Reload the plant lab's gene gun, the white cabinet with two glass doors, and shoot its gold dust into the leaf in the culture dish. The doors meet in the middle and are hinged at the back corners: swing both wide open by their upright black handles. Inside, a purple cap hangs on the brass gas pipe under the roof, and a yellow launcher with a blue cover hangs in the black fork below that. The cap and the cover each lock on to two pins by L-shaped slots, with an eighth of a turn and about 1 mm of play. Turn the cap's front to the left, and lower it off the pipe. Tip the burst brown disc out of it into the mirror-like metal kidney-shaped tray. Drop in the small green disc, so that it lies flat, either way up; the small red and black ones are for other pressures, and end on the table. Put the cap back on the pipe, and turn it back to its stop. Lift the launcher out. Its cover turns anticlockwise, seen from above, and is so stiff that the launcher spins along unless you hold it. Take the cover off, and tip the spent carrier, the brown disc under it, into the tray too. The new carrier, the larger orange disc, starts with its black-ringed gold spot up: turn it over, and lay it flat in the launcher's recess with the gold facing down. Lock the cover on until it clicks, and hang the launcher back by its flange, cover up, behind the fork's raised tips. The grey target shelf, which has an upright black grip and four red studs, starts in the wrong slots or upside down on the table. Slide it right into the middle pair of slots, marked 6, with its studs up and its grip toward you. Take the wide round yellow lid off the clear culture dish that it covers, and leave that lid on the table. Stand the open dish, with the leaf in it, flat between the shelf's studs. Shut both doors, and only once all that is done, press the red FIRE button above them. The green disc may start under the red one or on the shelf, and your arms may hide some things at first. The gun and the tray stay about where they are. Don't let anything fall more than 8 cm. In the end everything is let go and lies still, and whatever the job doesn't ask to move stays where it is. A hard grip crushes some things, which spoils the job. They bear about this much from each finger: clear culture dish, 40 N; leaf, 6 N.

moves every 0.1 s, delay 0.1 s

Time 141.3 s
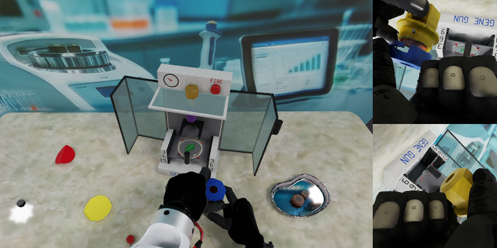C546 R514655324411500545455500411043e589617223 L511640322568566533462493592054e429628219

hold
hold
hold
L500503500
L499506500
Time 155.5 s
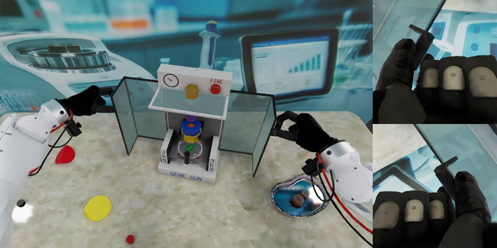C546 R563629367419533549449501414015e614588244 L440630393594532512487500599015e408607276

R483500472502508504490 L506500469501493496490
R479500470502509505490 L508499465502492495490
R475501470503509505490 L513499464502492495490
R473500472503509505490 L515499465502491495490
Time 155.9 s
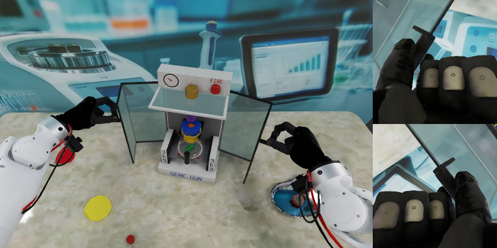C546 R556629356425527560438501422015e614589239 L442630381594526524475500597015e407618257

R470500475503509506490 L519499467502491494490
R468500478503509506490 L522500468502491494490
R467500482504509505490 L525500470502492495490
R465500484504509505490 L528499471502492495490
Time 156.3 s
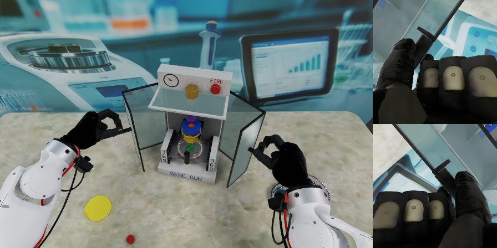C546 R544629348433518572427501431015e608599236 L449630369591518538462500592015e413625239

R463500488504509505490 L532499475502492494490
R463500491504509505490 L534500477503492494490
R463501496504509505490 L535500480503492494490e525504474
R464501499504509504490 L534500483502492495490e524503479
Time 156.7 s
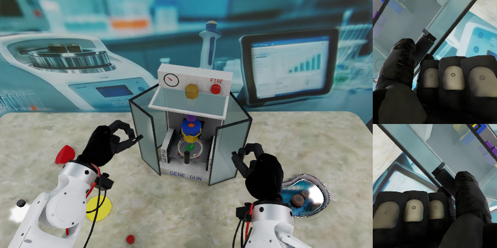C546 R529629344442510581419501442015e595613235 L461630360586510550450499586015e422628227

R477501500502506503490 L522500490501495497490
R481501503502505502490 L519500494501496497490
R480500504503506501490 L516500496502494497490
R479500504503505502490 L520500495502495497490
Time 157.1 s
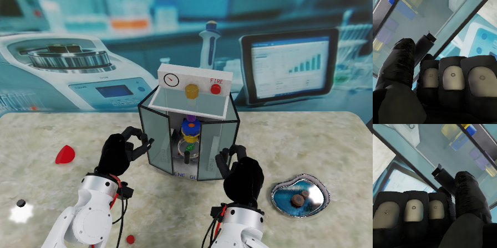C546 R520629344450505586414500449015e582621236 L470630356582505556444499583015e429629222

R487501503502503501490 L512500498501496498490
R489501504501503501490e479508497 L508500499501497498490
R489500504501503501490e477509496 L508500499501497498490
R492501504501503501490 L508500500500497499504
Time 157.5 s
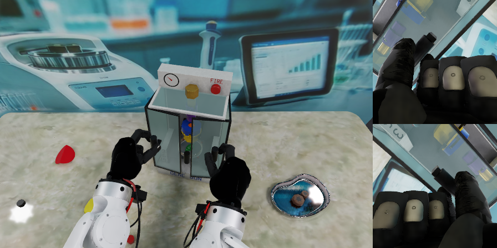C546 R514629346453502588412500453015e573625237 L475630355580502560440499580015e435629221

R494501503501503501490 L506500500500497499500
R493500503 L505500500501497499500
R493500503501502501490 L505500500501497499500
R493500503e482505495 L505500500
